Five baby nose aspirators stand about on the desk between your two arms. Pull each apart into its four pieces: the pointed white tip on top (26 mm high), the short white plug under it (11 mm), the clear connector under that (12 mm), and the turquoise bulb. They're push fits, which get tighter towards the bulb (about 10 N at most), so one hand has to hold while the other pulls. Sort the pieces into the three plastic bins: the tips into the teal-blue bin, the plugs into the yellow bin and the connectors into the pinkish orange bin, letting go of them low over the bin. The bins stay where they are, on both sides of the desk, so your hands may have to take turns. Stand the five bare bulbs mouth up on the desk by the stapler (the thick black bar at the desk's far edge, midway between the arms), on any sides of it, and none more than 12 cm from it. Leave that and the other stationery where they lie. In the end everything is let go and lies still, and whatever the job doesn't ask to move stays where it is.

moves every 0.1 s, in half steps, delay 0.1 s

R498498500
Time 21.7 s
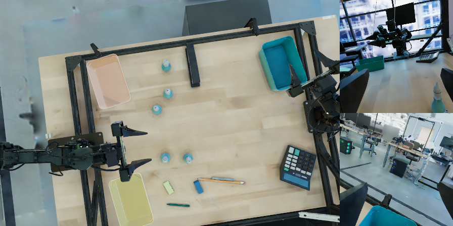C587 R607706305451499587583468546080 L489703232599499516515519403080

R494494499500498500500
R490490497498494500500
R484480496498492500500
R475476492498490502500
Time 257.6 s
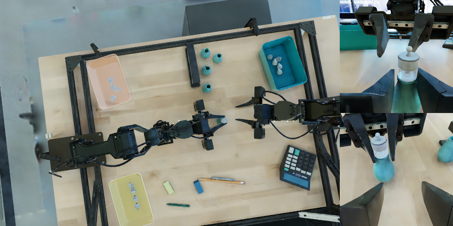C587 R564742256414551499498498600041 L558740254597514522522503402022

R494512469500490500500
R500506488
hold
hold
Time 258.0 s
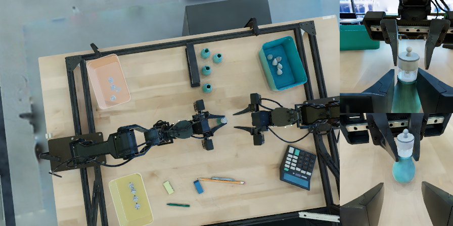C587 R563743253414551497495498600041 L558740254597514522522503402022

hold
R502504502
hold
hold
hold
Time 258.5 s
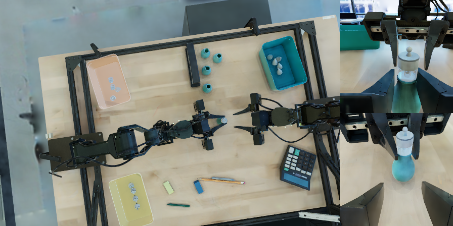C587 R564743253414551497495498600041 L558740254597514522522503402022

hold
R494504501500500502500
R488510498499500504500
R482512499501500506505
R482514501501500504505
R488510498
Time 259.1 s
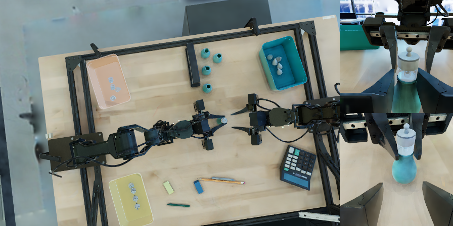C587 R561746253413549497495498600046 L558740254597514522522503402022

R490508501500500502500
R488508500
R486506500499502504500
R486504500
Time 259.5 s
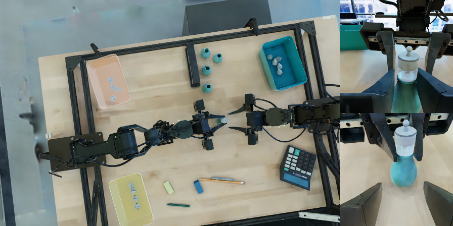C587 R559748253412548497495498600046 L558740254597514522522503402022

R486506500
R486506502
R490502499
R492500501
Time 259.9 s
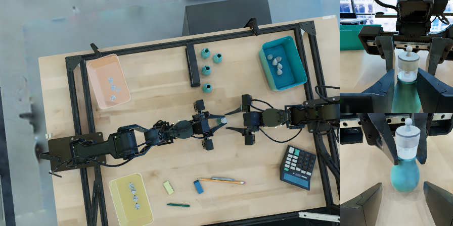C587 R556748253412547497495498600046 L558740254597514522522503402022

R492502501
R490502501
R490502499
R490500501
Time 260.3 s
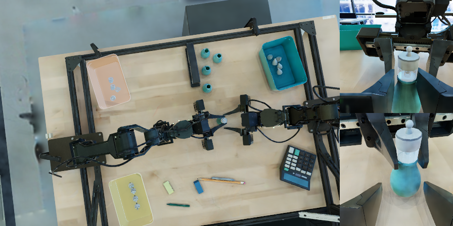C587 R555749253412547497495498600046 L558740254597514522522503402022

R494502501
R494500501
R494502501
R492502501
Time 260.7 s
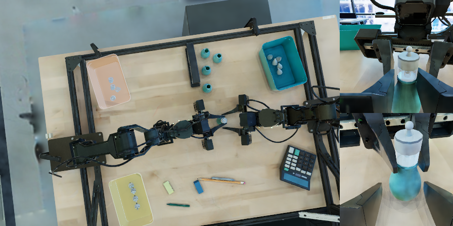C587 R553749253412547497496498600046 L558740254597514522522503402022

R492500501
R494500499
R492502499
R492502501
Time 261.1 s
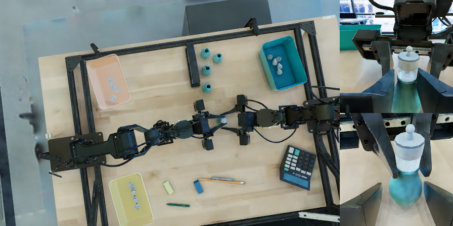C587 R552749253412547497496498600046 L558740254597514522522503402022

R494500499500500502469
R494500499500500502469
R498500502500500500481
R498500500500500500485
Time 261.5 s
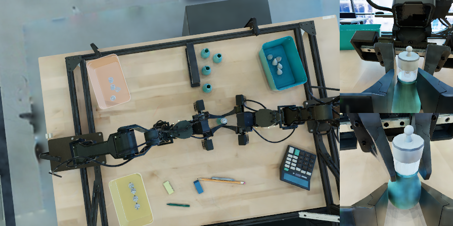C587 R551750253412547497496498600029 L558740254597515522521503402022

R498500500500500500487
R498500500500500500487
R498498500500500502488
hold
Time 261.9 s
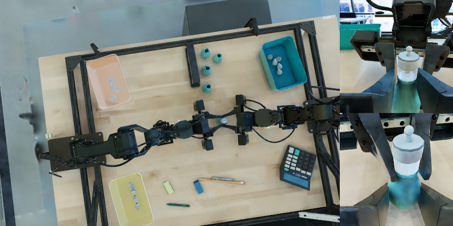C587 R551750253412547497496498600028 L557740254597515522521503402022

hold
hold
hold
L500502500500500500514
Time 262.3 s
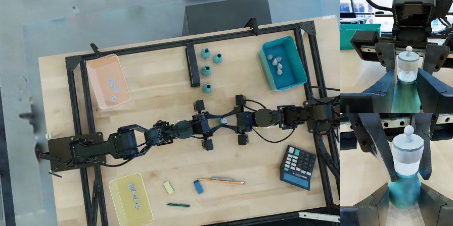C587 R551750253412547497496498600028 L557740254597515522521503402022

L502498502500500500509
L500488498500500500506
L498482500
L498480500
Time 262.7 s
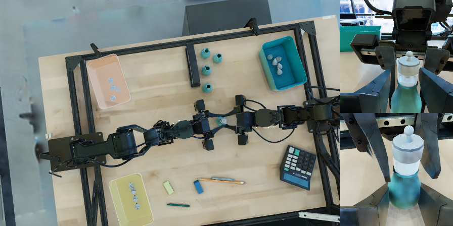C587 R551749253411546497496498600028 L558738254597514522521503402030

L498480500
L498484500
L498488500
L498494498500500502478
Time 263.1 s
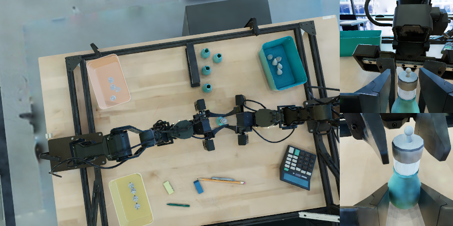C587 R551749253411546497496498600028 L558734254597514522521503402030

L498496500500500500478
L498502500500500500488
L498504502500500502489
L500502500500500502489
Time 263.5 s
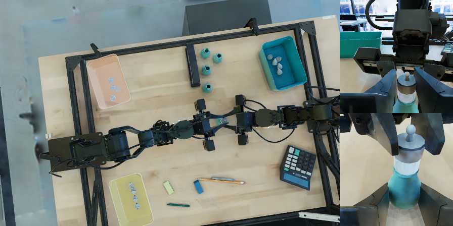C587 R551749253411546497496498600028 L558733254597514522522503402019

L500502498500500500489
L500494500
L498484502
L498476500
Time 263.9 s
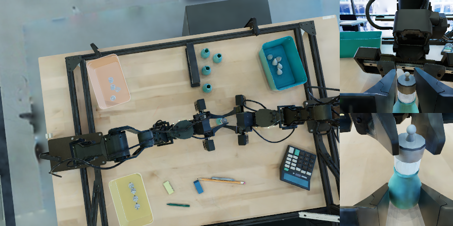C587 R551749252411546497496498600028 L558733254596515522522503402019

L500472500
L500472500
L500474498
L498486500
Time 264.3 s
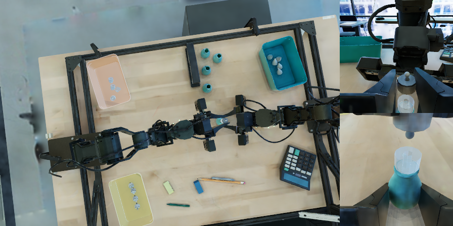C587 R551749253411546497496498600028 L558727254597514522522503402019

L500494500
hold
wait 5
L488500488499506504490
L476502474499514508490
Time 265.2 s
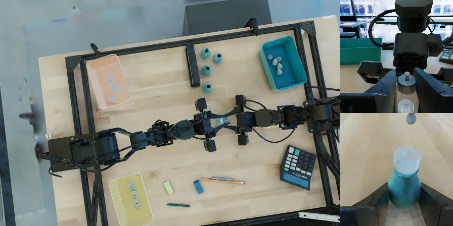C587 R551749253411546497496498600029 L556726253597516520520503402019

L459504460498520514490
L453504449500524516490
L449506448499524518490
L449506448500526516490
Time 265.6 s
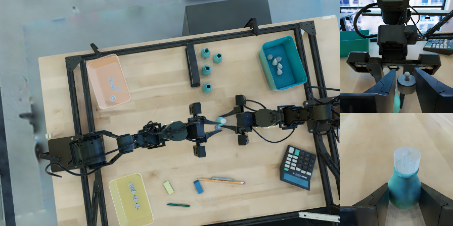C587 R551749253411546497496498600029 L547727244597525506506503400019

L449506448500526516490
L449506448502526516490
L449504448504524517490
L449504446504526517490
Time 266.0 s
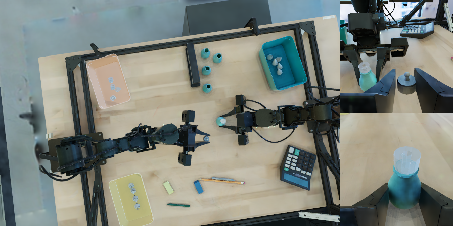C587 R551749253411546497496498600029 L536728233593535490488503401019

L447506448504526517490
L447506448504526517490
L447506448506526517490
L447504448506524515490
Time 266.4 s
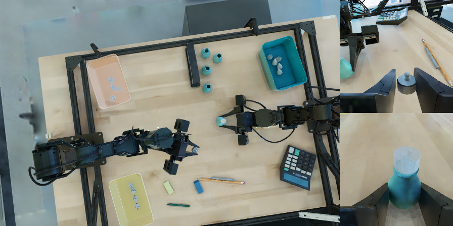C587 R551749253411546497496498600029 L525728223585546475470503405019

L447506450506524515490
L449506450506526515490
L447504448508526515490
L447504450508524515490
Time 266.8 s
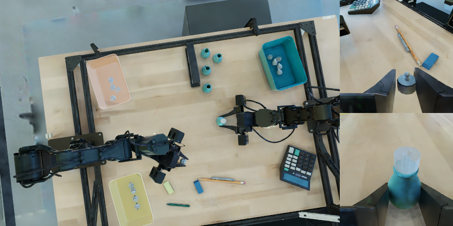C587 R551749253411546497496498600029 L514729212574556463453503412019

L447504450508524515490
L449502450510526514490
L449502450510526512490
L449502450510526512490
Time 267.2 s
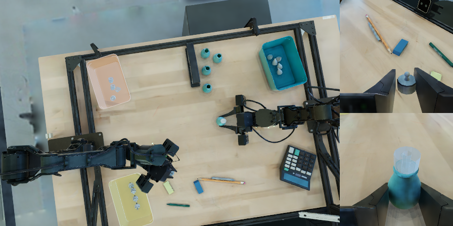C587 R551749253411546497496498600029 L502730202561565454438503422019

L449502450510524512490
L448502452512524512490
L449502450512524512490
L449500450512526512490
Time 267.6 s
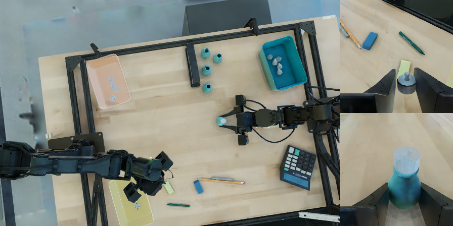C587 R551749253411546497496498600029 L491730192547573450425503434019

L450502452513524510490
L448502452513524510490
L448502452513524508490
L449500450513526508490
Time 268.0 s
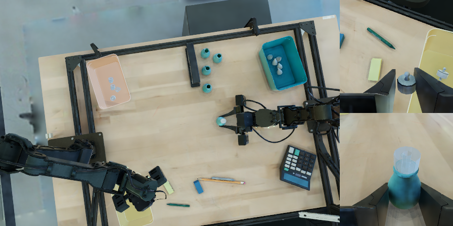C587 R551749253411546497496498600029 L479731183533580450414503448019

L450504452515524508490
L450506452515524508490
L458520453519522509490
L464532454521520509490
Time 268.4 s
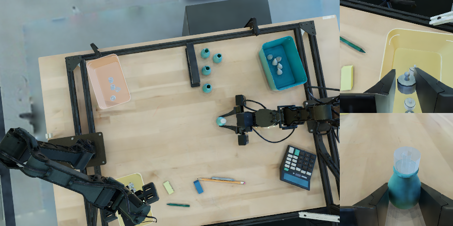C587 R551749253411546497496498600029 L469733174519587455407502464019

L479550463523512509490
L492558471521506507490
L498538484512502504490
L501530490510500503490
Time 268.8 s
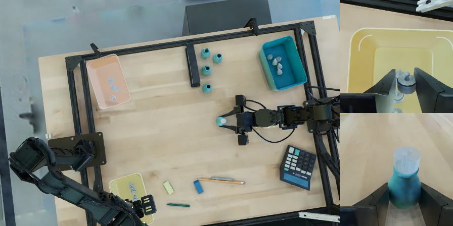C587 R551749253411546497496498600029 L466742169513593466404502471019

L503534492512500504490
L503526492508500503490
L500512498504500501515
L500504500500500500515
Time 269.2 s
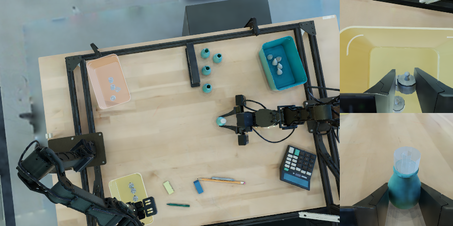C587 R551749253411546497496498600029 L466747168511595471404502470027

L498492502498500500511
L499482506496500499500
L497464510490500497500
L494452513488500496500
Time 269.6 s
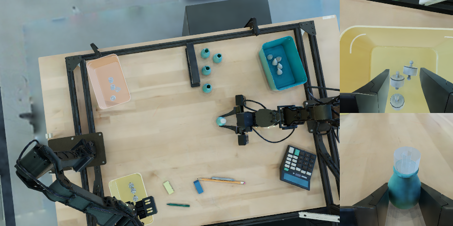C587 R551749253411546497496498600029 L466743169512594468405502470033

L495470507492500497500
L498492502
hold
hold
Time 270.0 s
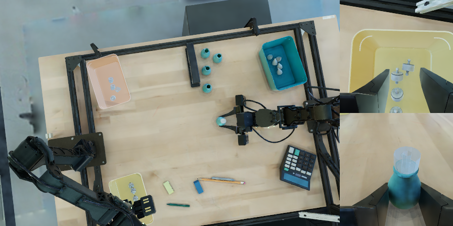C587 R551749253411546497496498600029 L466740169513593465405503470033

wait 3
L501484506492500497500
L502470512484498496500
L520472529481488493500
L532480543481480493500
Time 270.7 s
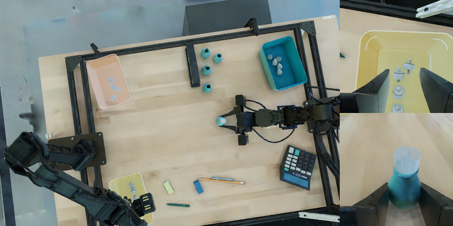C587 R551749253411546497496498600029 L468735173519588457407502464033

L541492551485476494500
L545498549487476494500
L547502551489474492500
L545502551489474492500
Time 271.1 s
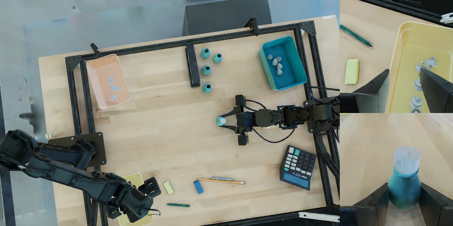C587 R551749253411546497496498600029 L477734182530583454414503450033

L545500551491474493500
L545502551491474495500
L547502551491474493500
L547502549491474493500
